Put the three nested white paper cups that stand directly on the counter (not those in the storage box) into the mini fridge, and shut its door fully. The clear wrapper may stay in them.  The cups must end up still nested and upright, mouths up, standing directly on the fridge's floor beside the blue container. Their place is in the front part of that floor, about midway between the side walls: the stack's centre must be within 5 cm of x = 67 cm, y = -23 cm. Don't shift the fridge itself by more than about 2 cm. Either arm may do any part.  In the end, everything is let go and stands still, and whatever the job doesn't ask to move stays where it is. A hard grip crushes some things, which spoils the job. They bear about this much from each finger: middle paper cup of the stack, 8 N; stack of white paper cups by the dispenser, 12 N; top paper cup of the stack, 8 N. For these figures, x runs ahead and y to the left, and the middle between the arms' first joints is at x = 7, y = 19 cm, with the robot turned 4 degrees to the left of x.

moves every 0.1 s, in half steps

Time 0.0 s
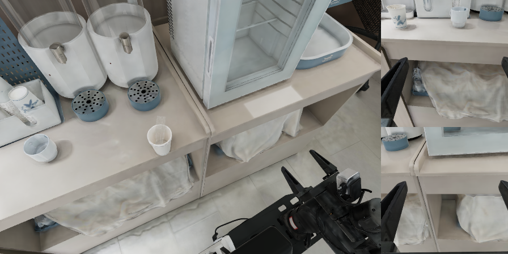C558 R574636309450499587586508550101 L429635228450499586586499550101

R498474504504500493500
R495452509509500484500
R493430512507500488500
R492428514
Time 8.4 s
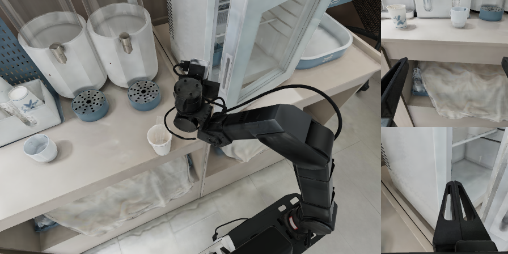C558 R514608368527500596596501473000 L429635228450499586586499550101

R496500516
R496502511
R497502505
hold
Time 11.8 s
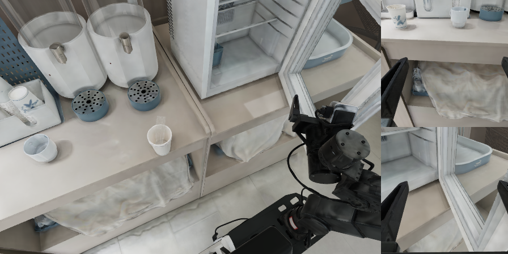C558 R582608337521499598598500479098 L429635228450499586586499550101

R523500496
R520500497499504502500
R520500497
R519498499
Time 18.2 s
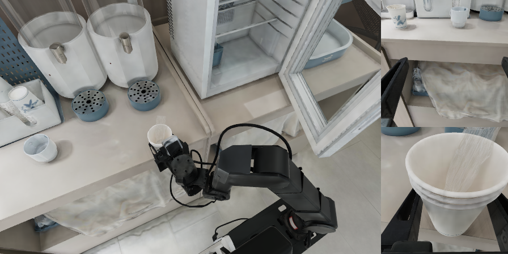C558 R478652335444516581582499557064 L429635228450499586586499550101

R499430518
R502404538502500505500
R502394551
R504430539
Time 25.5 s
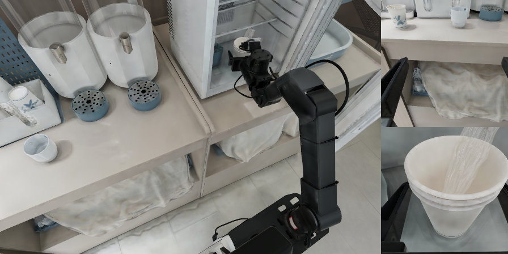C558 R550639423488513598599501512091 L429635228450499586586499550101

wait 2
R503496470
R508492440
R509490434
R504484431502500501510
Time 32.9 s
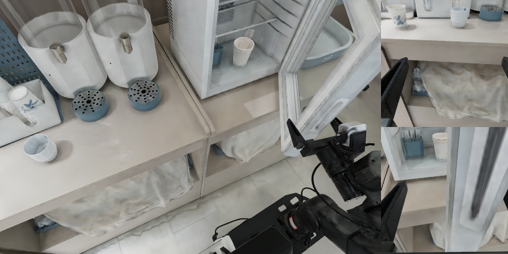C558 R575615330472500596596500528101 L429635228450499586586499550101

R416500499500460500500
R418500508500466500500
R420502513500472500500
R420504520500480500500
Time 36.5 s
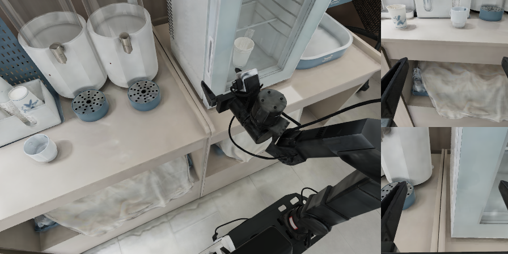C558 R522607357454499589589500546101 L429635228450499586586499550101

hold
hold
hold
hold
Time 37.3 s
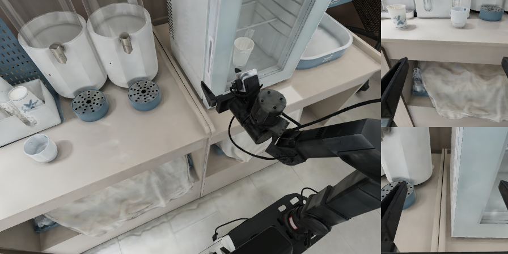C558 R522607357454499589589500546101 L429635228450499586586499550101

hold
hold
hold
hold
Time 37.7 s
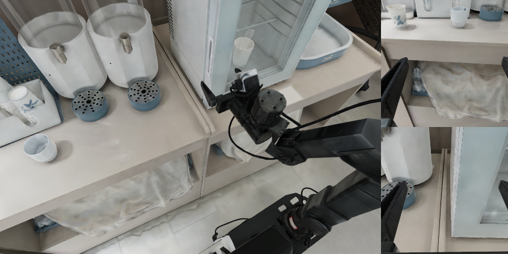C558 R522607357454499589589500546101 L429635228450499586586499550101

done
